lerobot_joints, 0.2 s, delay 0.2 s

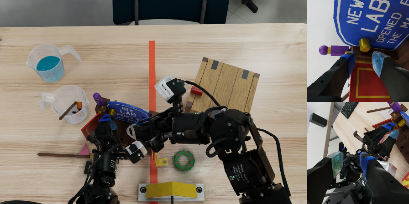R joints 5 18 -18 115 66 4 -71, 230 40 251, 17 86 -47, 59 -48 -65, 22. L joints 10 -9 25 67 67 34 13, 311 113 100, 99 -1 -13, -13 -24 -96, 23. Camera 1 2 865, 43 0 -90, 0 -100 0
{"right_j1.pos": 5.3, "right_j2.pos": 17.8, "right_j3.pos": -18.4, "right_j4.pos": 114.5, "right_j5.pos": 66.0, "right_j6.pos": 3.6, "right_j7.pos": -70.7, "right_grip.pos": 24, "left_j1.pos": 9.5, "left_j2.pos": -9.1, "left_j3.pos": 25.4, "left_j4.pos": 66.6, "left_j5.pos": 67.1, "left_j6.pos": 34.3, "left_j7.pos": 12.8, "left_grip.pos": 25}

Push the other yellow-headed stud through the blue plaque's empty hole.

{"right_j1.pos": 4.6, "right_j2.pos": 16.5, "right_j3.pos": -28.9, "right_j4.pos": 110.4, "right_j5.pos": 52.6, "right_j6.pos": 10.7, "right_j7.pos": -62.7, "right_grip.pos": 26, "left_j1.pos": 25.3, "left_j2.pos": -23.5, "left_j3.pos": 22.3, "left_j4.pos": 85.8, "left_j5.pos": 52.9, "left_j6.pos": 30.9, "left_j7.pos": 3.3, "left_grip.pos": 25}
